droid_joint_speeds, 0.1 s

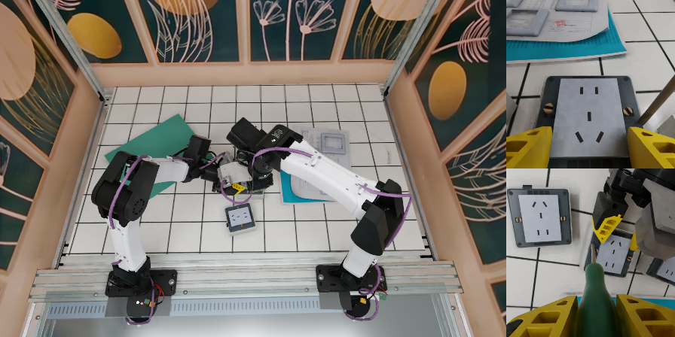R joints 52 98 95 -71 -1 -55, 238 -20 188, 16 22 -96, 95 23 21, 26. L joints -24 113 56 2 58 50, 306 11 49, -8 -90 -43, -100 8 1, 50. Camera -142 -20 933, 49 -1 -87, -2 -100 0

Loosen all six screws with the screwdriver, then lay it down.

[-0.05, 0.05, 0.10, -0.08, 0.01, 0.62, 1.00, 0.00, 0.01, 0.02, -0.01, 0.00, 0.01, 0.51]
